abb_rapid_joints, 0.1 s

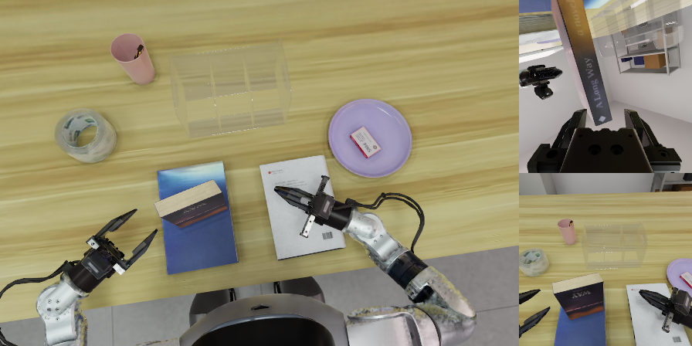R joints 0 -53 37 -6 36 -34 27, 235 -66 142, 52 85 3, -84 52 -13, 0. L joints 29 51 11 -7 -46 -32 -58, 202 184 180, 61 -79 0, 77 59 25, 45. Camera 117 -4 764, 25 -4 -97, -14 -99 1
T_ROB_R: MoveAbsJ [0.2,-53.2,36.9,-5.9,36.3,-33.9,26.8], vmax, fine, tool0;
T_ROB_R: g_MoveTo 0.0;
T_ROB_L: MoveAbsJ [29.3,51.3,11.1,-7.0,-45.7,-32.3,-58.3], vmax, fine, tool0;
T_ROB_L: g_MoveTo 44.9;

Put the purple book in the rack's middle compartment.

T_ROB_R: MoveAbsJ [7.8,-66.7,32.3,-12.3,49.5,-29.5,26.7], vmax, fine, tool0;
T_ROB_L: MoveAbsJ [27.2,64.6,11.9,-6.3,-55.2,-20.0,-66.3], vmax, fine, tool0;
T_ROB_L: g_MoveTo 60.1;
